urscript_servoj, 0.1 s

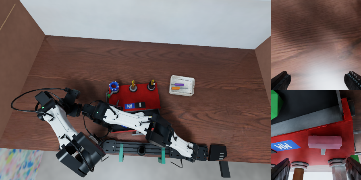R joints 75 134 119 -75 29 -94, 204 167 101, 46 -14 -87, 22 97 -4, 64. L joints 48 70 48 -55 25 61, 199 381 132, 44 -10 -89, -24 -97 0, 57. Camera -15 52 931, 38 1 -92, 7 -100 1
servoj([1.3041, 2.3433, 2.0687, -1.3026, 0.5074, -1.6374]) # right
rq_move(88) # right
servoj([0.8425, 1.2246, 0.8301, -0.9646, 0.4306, 1.0711]) # left
rq_move(107) # left

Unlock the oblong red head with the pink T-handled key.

servoj([1.3097, 2.3406, 2.0948, -1.2908, 0.5522, -1.6541]) # right
rq_move(89) # right
rq_move(106) # left
